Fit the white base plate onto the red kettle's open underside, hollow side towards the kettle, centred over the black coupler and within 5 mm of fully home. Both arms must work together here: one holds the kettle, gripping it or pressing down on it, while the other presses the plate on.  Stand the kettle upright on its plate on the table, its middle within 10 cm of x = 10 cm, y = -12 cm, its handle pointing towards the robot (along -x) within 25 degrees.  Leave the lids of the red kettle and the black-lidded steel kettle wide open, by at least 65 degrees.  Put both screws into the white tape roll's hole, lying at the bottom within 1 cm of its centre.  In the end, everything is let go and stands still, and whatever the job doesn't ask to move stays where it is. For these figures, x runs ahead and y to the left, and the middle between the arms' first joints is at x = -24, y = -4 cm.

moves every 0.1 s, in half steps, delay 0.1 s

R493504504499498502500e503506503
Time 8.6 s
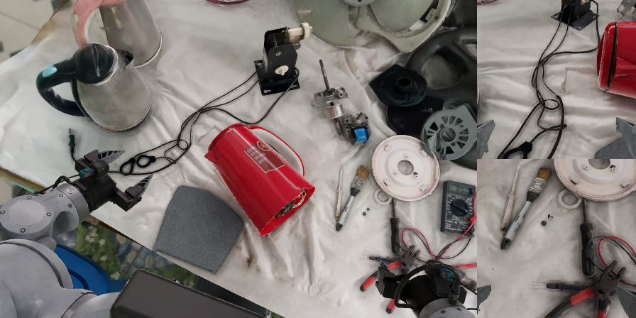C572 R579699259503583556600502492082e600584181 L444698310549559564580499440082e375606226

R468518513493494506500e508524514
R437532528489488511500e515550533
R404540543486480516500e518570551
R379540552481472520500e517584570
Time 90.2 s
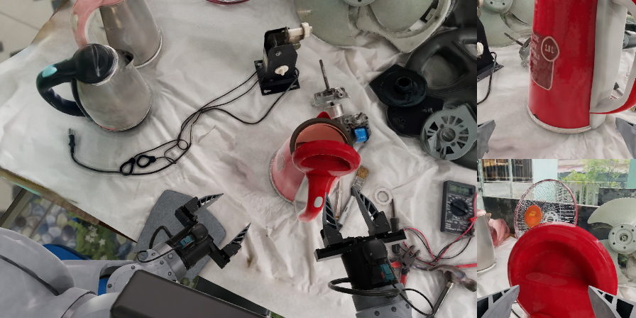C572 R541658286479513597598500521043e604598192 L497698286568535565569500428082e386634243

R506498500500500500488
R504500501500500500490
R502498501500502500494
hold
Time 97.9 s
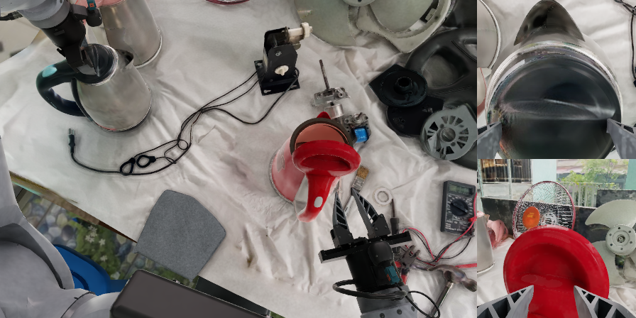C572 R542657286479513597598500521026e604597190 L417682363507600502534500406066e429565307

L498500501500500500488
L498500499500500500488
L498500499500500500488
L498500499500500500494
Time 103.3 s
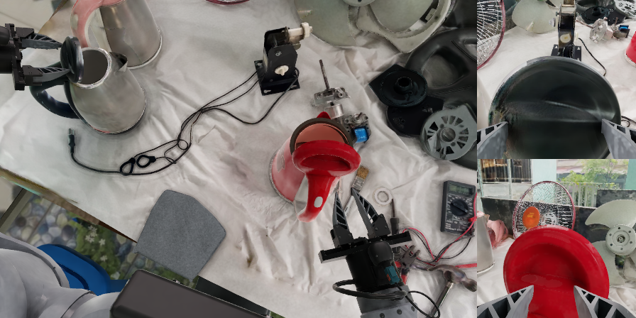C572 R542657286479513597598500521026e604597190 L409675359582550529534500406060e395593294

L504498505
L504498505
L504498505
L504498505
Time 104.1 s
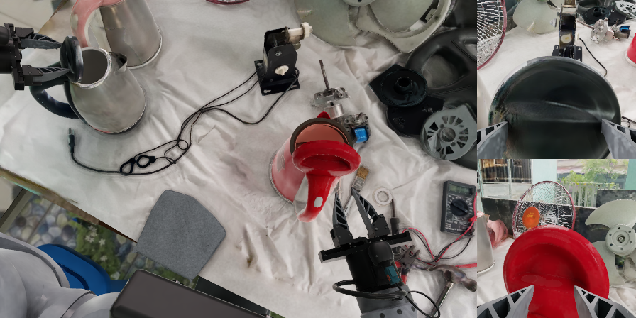C572 R542657286479513597598500521026e604597190 L409675360582550530534500406060e395593294

L503498503502500499512
L503498503501500498507
L503498503
hold
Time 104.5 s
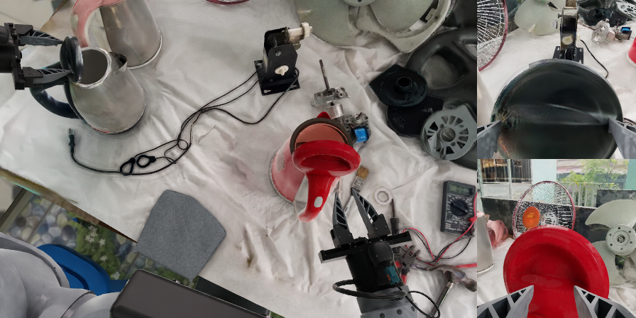C572 R542657286479513597598500521026e604597190 L409674360582549530535500406071e395593295

hold
L502500499495502512500
L500500500490500525500
L504492505490500530500
L502490501490500530500
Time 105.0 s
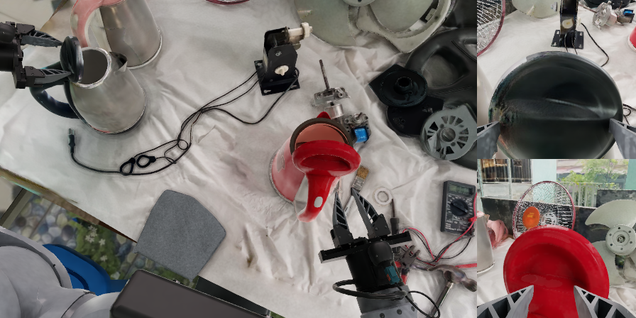C572 R542657286479513597598500521026e604597190 L409676360575560528535500406071e397586296

L502490501490500530500e527434509
L500492500490500530500e531440508
L505488505496500516494
L503494503499502504494
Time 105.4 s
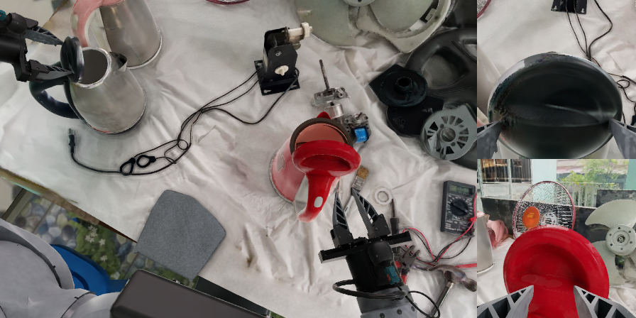C572 R542657286479513597598500521026e604597190 L409675359562575523535500406070e403574299

L498500501500500500488
L498500501500500500488
L498500501498500501488
L498500501500500500488
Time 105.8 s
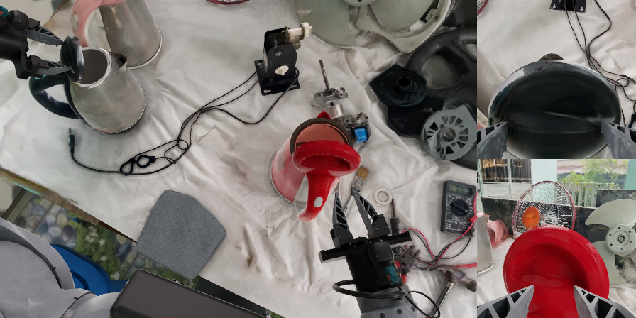C572 R542657286479513597598500521026e604597190 L409674360561576522534500406060e404573299

L498500501500500500494
L500502500500500500494
L498502501500500500494
L498500501500500500504
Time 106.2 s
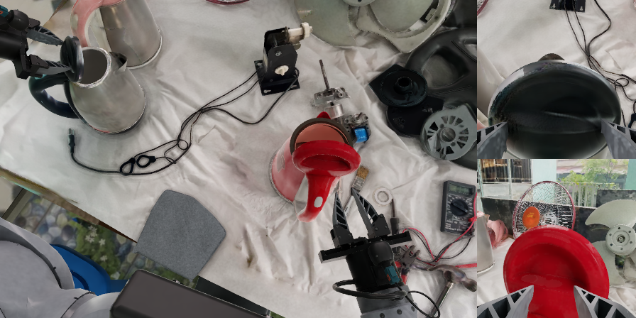C572 R542657286479513597598500521026e604597190 L409674360561576522534500406060e404573299

L498500499
L499500498
L498500499505498486500
L496498499509498473500
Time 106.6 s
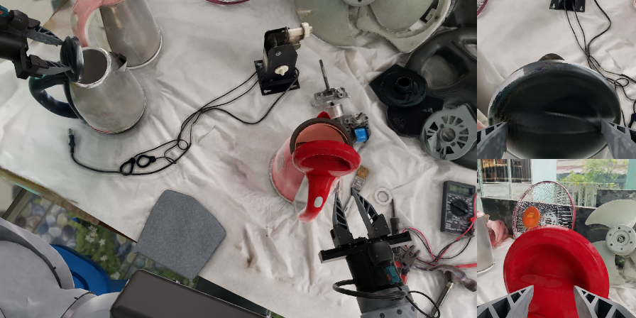C572 R542657286479513597598500521026e604597190 L409674360563575522534500406060e403574298

L489498499512498468500
L489498499514498467500
L489500499514498467500
L488502501512498468500
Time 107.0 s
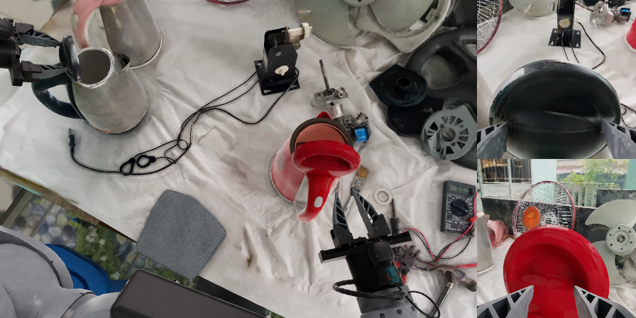C572 R542657286479513597598500521026e604597190 L409673359578556527533499406060e395585294

L488504501508498483500
L492506500
L497502503
L497502503
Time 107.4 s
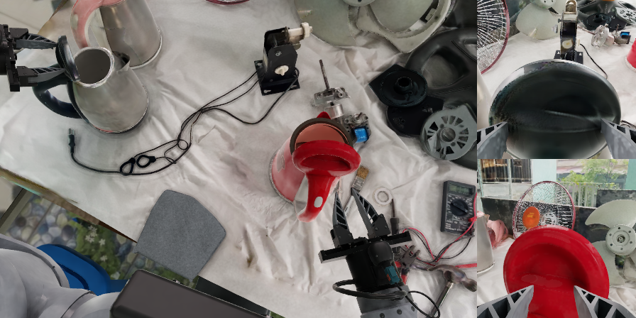C572 R542657286479513597598500521026e604597190 L408673359583547531535500406060e393593293

L497502503
L499502502
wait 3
L500500500500500500523
L500500500500500500523
L500500500500500500515
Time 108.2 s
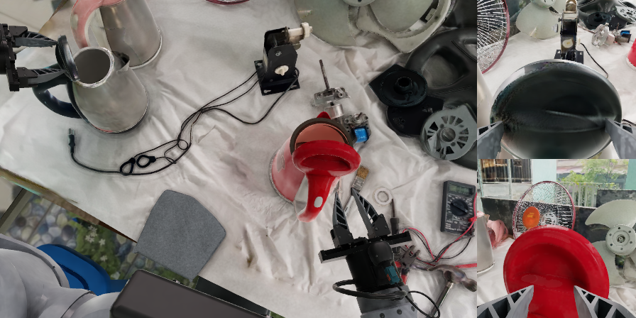C572 R542657286479513597598500521026e604597190 L407673359582547531535501406073e394593293

hold
hold
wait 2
L493492496499500502500
L483486492498500507500
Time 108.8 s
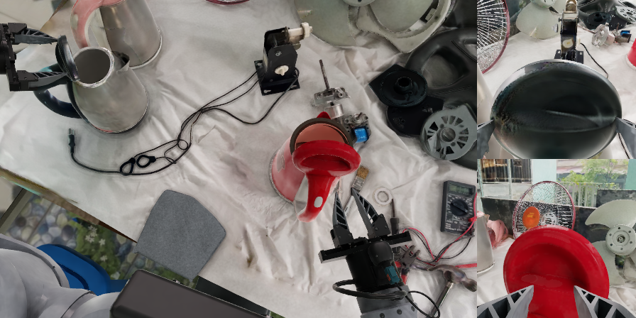C572 R542657286479513597598500521026e604597190 L407673359582548531535501406081e393593293

L479480491498498507500
L479478491497498505500
L479478491498498507500e476474473
L486486494e476484473
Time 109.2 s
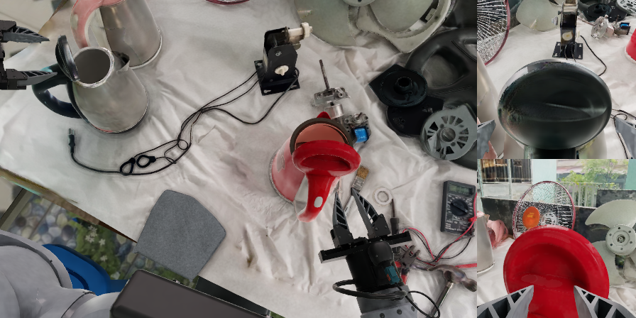C572 R542657286479513597598500521026e604597190 L403670357579554530535501406081e392588292

L490476501502496499500
L484480494499498504500
L479480491498500507500
L479480491498500507500
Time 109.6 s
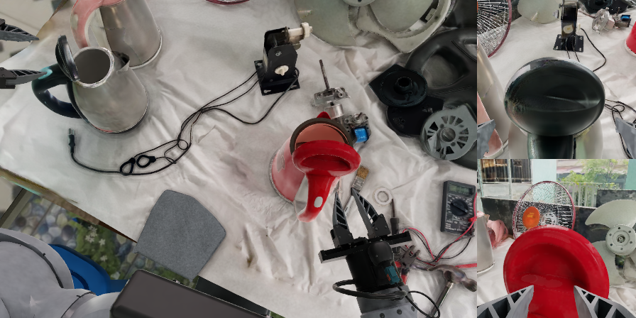C572 R542657286479513597598500521026e604597190 L399667356577557530536502407081e389583288

L481480491498498507500e486480479
L488486495e486488481
L499488502
hold
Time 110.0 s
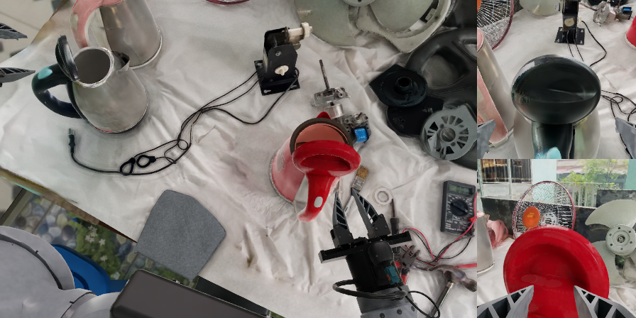C572 R542657286479513597598500521026e604597190 L396664354574560530536502407081e387580285

hold
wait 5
R502510501498500499500e501502502
R510536508492498492500e503506510
R518572514481498484500e504512522
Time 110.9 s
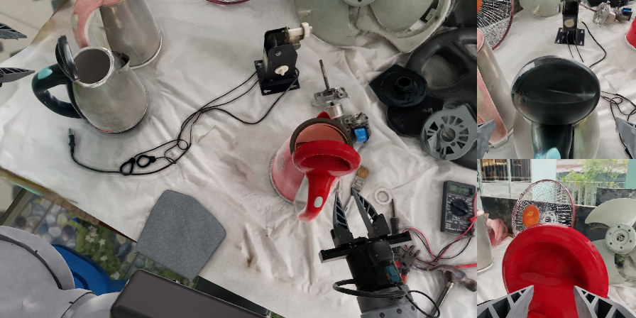C572 R543659286479515597598499521026e604597191 L396664354574560530536502407081e387580285

R531600521472500481500e505518532
R537622523463498477500e505522542
R551636525458498474500e506522552
R561640525454500475500e504524561
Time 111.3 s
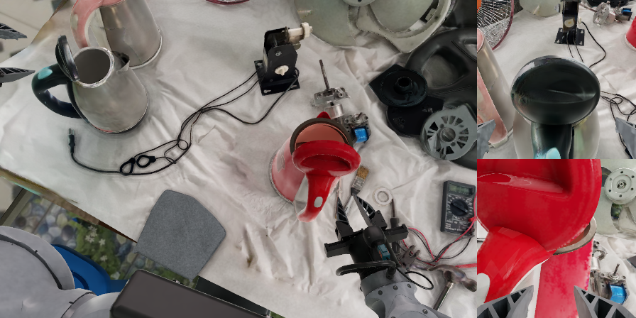C572 R550682289483541590597490523026e605601197 L396664354574560530536502407081e387580285

R567640519448502477500e502522566
R569628516447502479500e499520571
R568610514446504484500e495516574
R561590512447506488500e494512574
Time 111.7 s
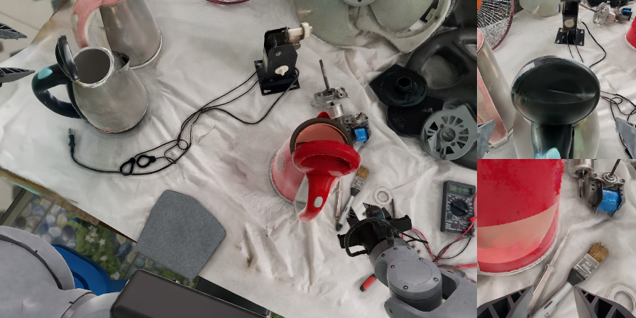C572 R565712290494575565596485526026e605605210 L396664354574560530536502407081e387580285

R551568511450508493500e489510574
R536546509454510498500e488506570
R524526510459510503500e486502562
R512512513466510505500e486498556
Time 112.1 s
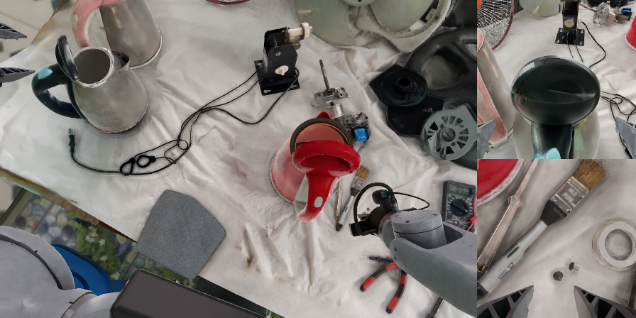C572 R574726289500595532597492523026e603607224 L396664354574560530536502407081e387580285

R504502513474508505500e487498545
R497496513483506505500e491498534
R498496509488504503500e493498521
R500498506e496500509
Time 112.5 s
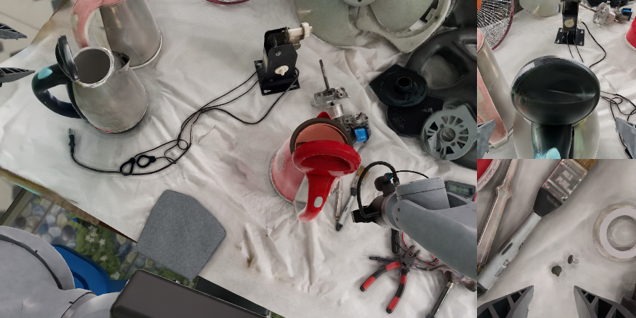C572 R575727290498599514598499518026e601606232 L396664354574560530536502407081e387580285

R499498504
hold
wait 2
R501504502500516500494
R501508502500532500494
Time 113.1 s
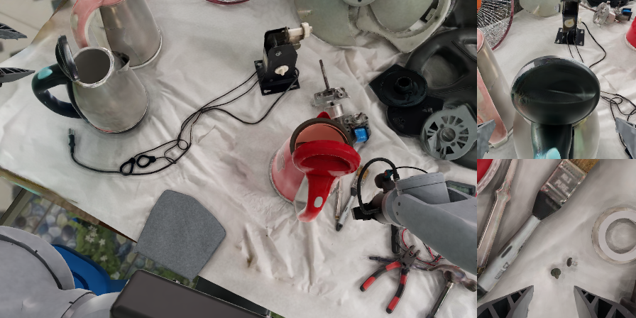C572 R575726291498599513599500515025e601607233 L396664354574560530536502407081e387580285

R500512500500536500500
R499514498500538500500
R500514500500538500500
R500514500500536500500
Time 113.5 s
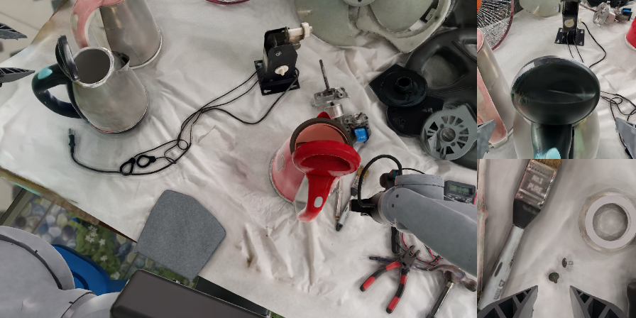C572 R576728291502599514599500488020e600609232 L396664354574560530536502407081e387580285

R500512500500530500500
R499512498500522500500
R499510498500516500500
R499510498500508500500
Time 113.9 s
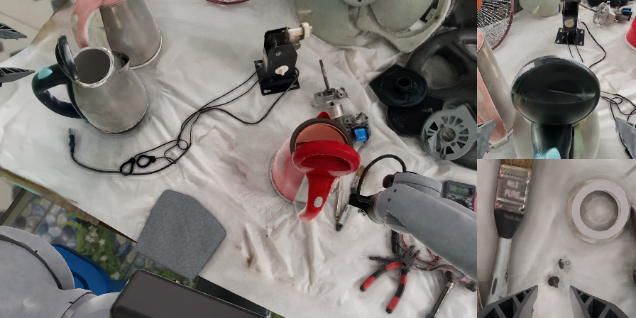C572 R576731291504599513595500468020e599612232 L396664354574560530536502407081e387580285

R500510500
R500508500
R500508500
R500508500
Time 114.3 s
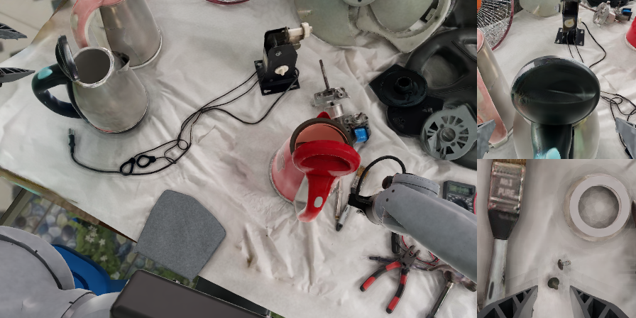C572 R576732291505599513594500466020e599613233 L396664354574560530536502407081e387580285

R500508500
R500506500
R500504500
R500506500
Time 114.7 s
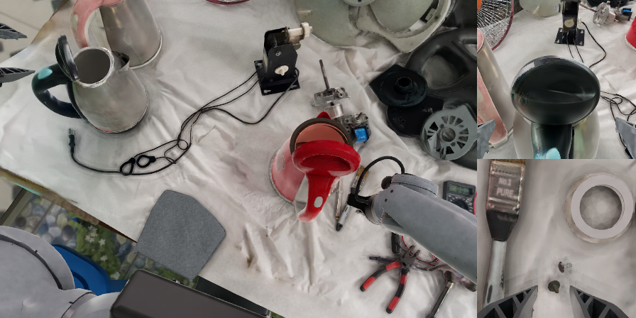C572 R576733291505599513594500466020e598614233 L396664354574560530536502407081e387580285

R502508499
R501508498
R501508498
R499508498
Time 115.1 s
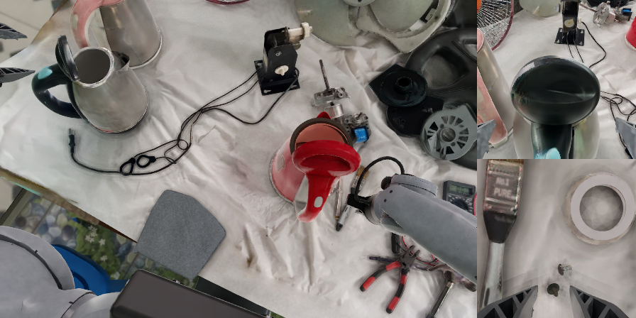C572 R576734291505599513594500466020e598614233 L396664354574560530536502407081e387580285

R499508498
R499506498
R499504498500500500494
R500502500500500500494
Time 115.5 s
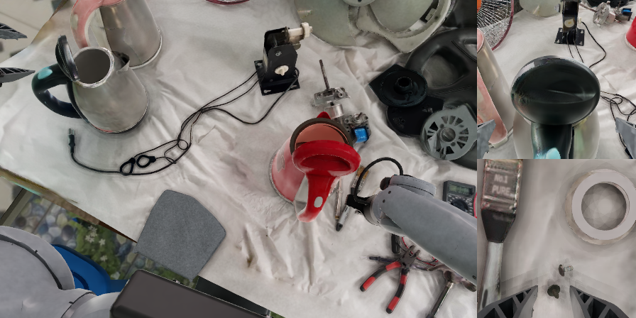C572 R576735291505599513594500466019e598615234 L396664354574560530536502407081e387580285

R502502499500500500490
R501502498500500500491
R501502498500500500493
R501502498500500500495
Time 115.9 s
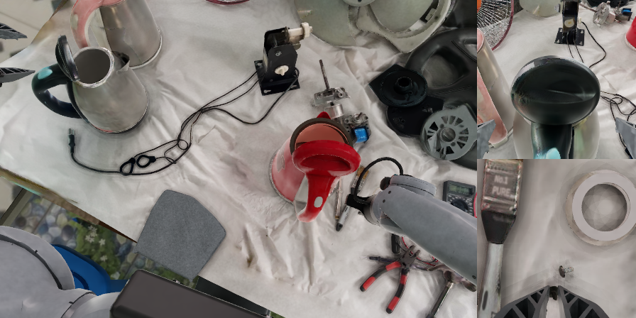C572 R576735291504599513594500466003e597615234 L396664354574560530536502407081e387580285

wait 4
R502500499500500500504
hold
hold
hold
R500488500
R500476500
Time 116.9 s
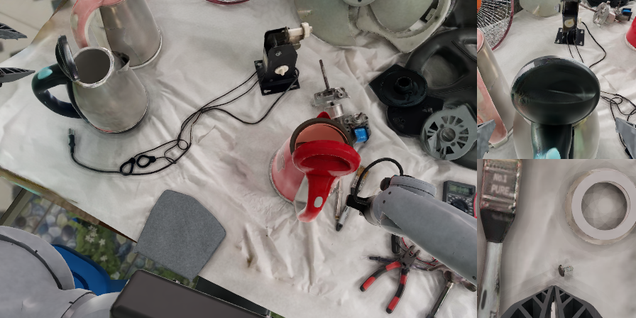C572 R576735291504599513594500466000e598615234 L396664354574560530536502407081e387580285

R499468502
R501466504
R501466504
R501480504
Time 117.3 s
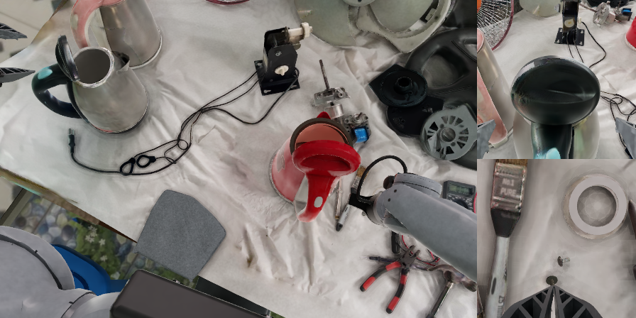C572 R576730291504599513594500466000e599612232 L396664354574560530536502407081e387580285

R499492504
hold
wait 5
R498506499500500500517
R498512499500500500517
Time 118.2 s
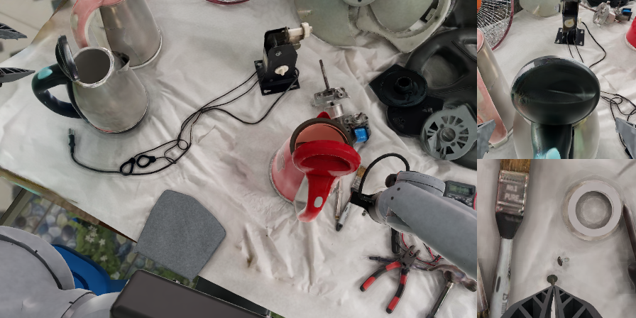C572 R576728291504599513594500466002e600611231 L396664354574560530536502407081e387580285

R498514499500500500511
R499514496
R499514496
R499514496
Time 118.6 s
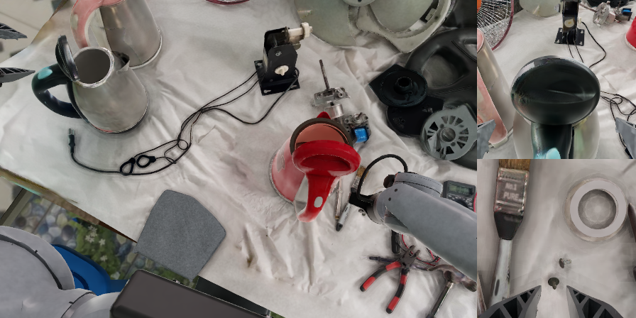C572 R576730291504599513594500466016e599612232 L396664354574560530536502407081e387580285

R497512497
R497510497
R499510498
R499510498
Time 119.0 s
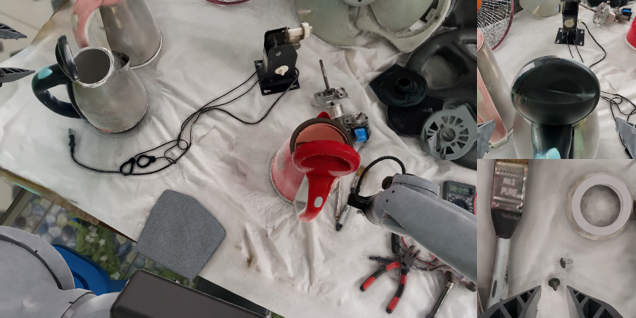C572 R575732291504599513594500466016e599613232 L396664354574560530536502407081e387580285

R499508498
R499508498
R499508498
R499508498
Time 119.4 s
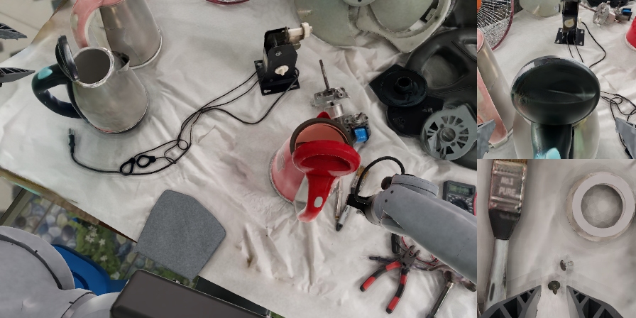C572 R575733291504599513594500466016e598614233 L396664354574560530536502407081e387580285

R499508498
R501510498
R499510496
R499510496
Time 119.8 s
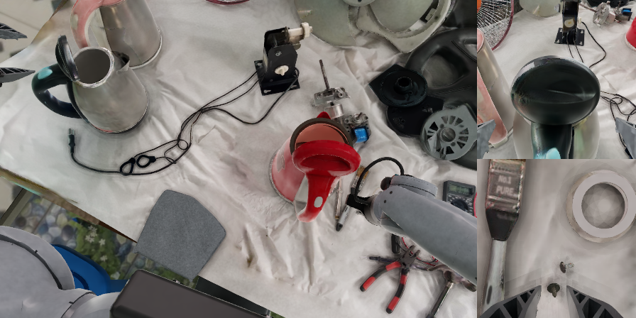C572 R575734291504599513594500466016e598614233 L396664354574560530536502407081e387580285

R499508498
R499508498
R499506498
R499504498500498500494
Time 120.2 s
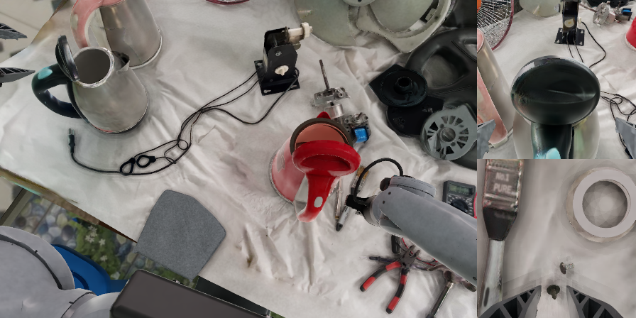C572 R575735291504599513594500466016e598615234 L396664354574560530536502407081e387580285

R499504498500500500494
R501504498499500498492
R499502498499500498493
R499502498500500500495
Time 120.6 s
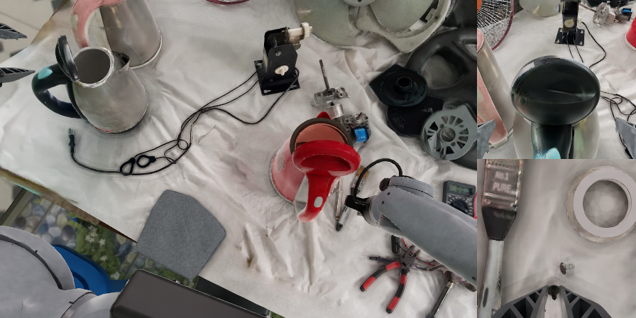C572 R575735291505599513594500466004e598615234 L396664354574560530536502407081e387580285

hold
hold
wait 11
R500500500500500500517
R500500500500500500517
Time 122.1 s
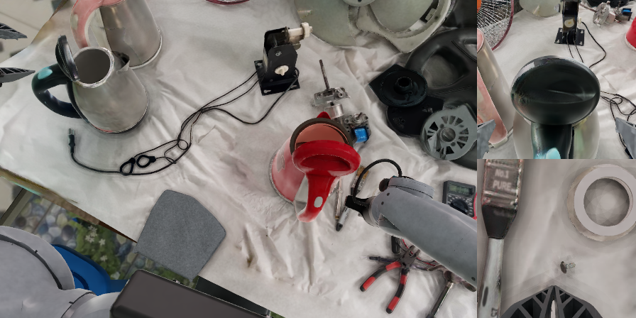C572 R575736291505599513594500466002e598615234 L396664354574560530536502407082e387580285

R500500500500500500511
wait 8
R499502498
R499504498
R499504498
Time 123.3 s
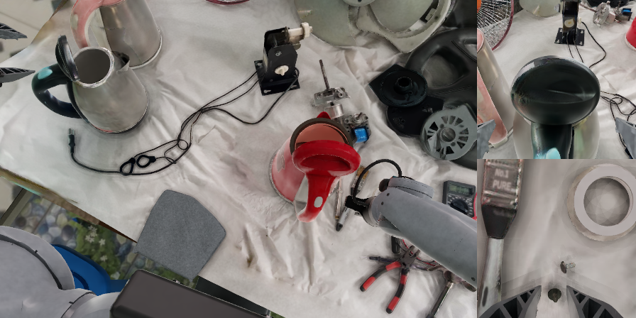C572 R575736291505599513594500466016e597615234 L396664354574560530536502407082e387580285

R499504498
R498504499
R498502499
R498502499500498500494
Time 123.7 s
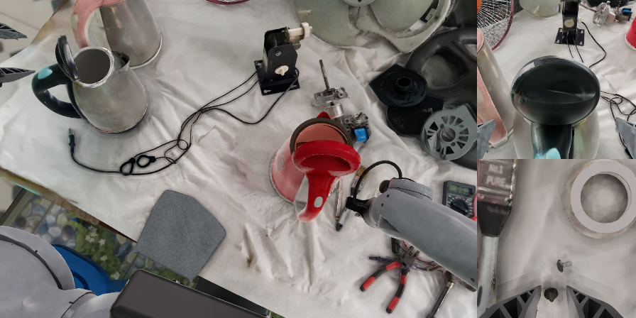C572 R575737290505599513594500466016e597616234 L396664354574560530536502407082e387580285

R498502499500498500494
R498500499498500501492
R496500499498500501493
R496502499500500500495
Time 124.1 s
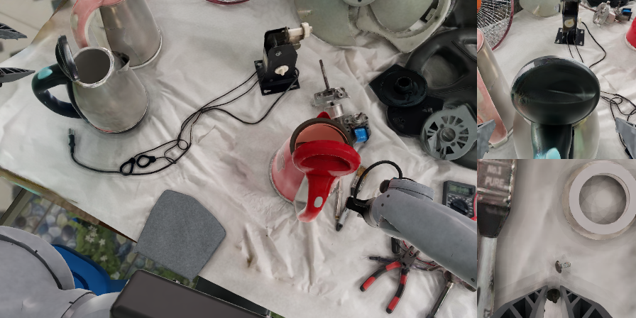C572 R576737290505599513594500466007e597616234 L396664354574560530536502407082e387580285

R496502499500500500495
R496502499500500500495
R496500499499500502504
R495500497
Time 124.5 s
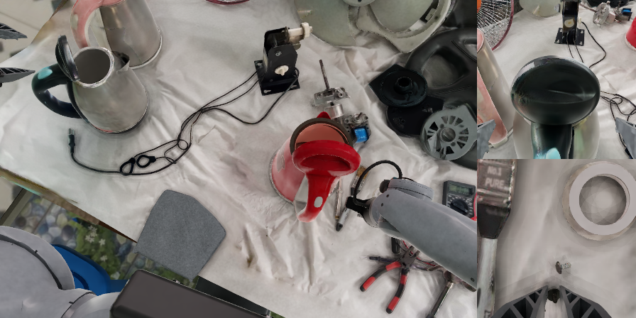C572 R576737290505599513594500466007e597616234 L396664354574560530536502407082e387580285

R495502497
R496502499
R496500499
R495500497
R495502497
R496502499
R496500499
R496500499
R496502499
R496502499
R496500499
R496500499
R501492504
R508482508
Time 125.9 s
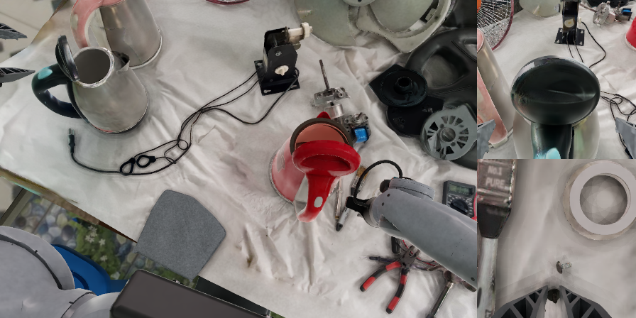C572 R576737290505599513594500466007e597615234 L396664354574560530536502407082e387580285

R514476515
R515474517
R513474517
R513474517
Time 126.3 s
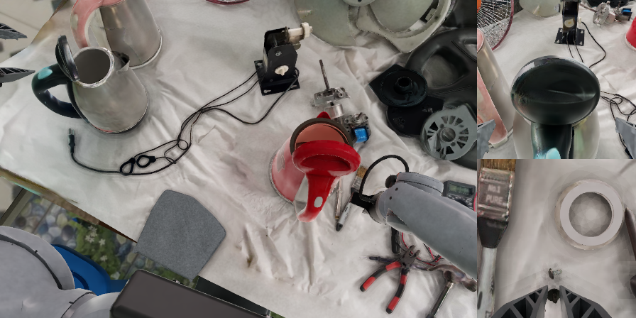C572 R578733292504599512594500466007e598613233 L396664354574560530536502407082e387580285

R515482519
R515492519
R515496517
R511496516
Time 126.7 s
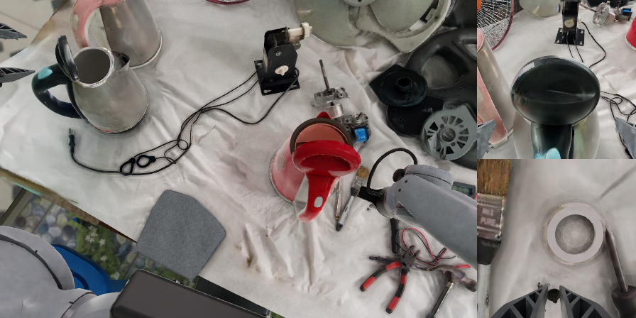C572 R581730295504599512594500466007e599612233 L396664354574560530536502407082e387580285

R509498516
R508498514
R506496515
R506496513
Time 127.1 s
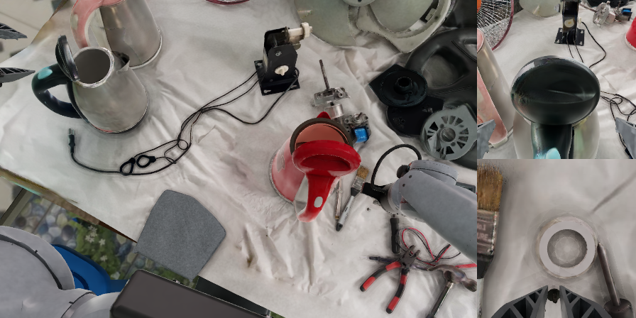C572 R584730297504599512594500466007e598612234 L396664354574560530536502407082e387580285

R506498513
R505498511
R505496509
R503496510
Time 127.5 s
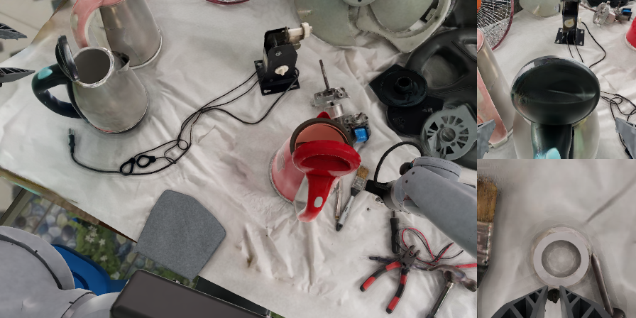C572 R585730298504599512594500466007e598612235 L396664354574560530536502407082e387580285

R503498510
R503498510
R503498510
R500496508
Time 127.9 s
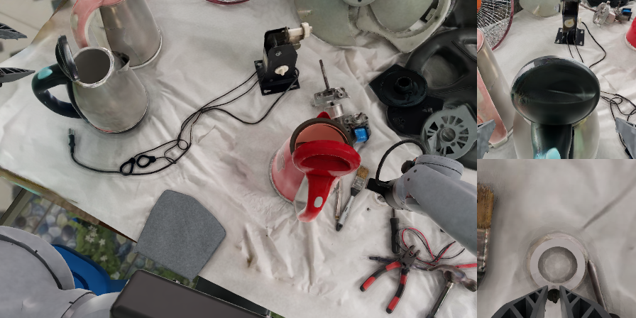C572 R586730299504599512594500466007e598612236 L396664354574560530536502407082e387580285

R500496508
R502498508
R503498510
R502498508
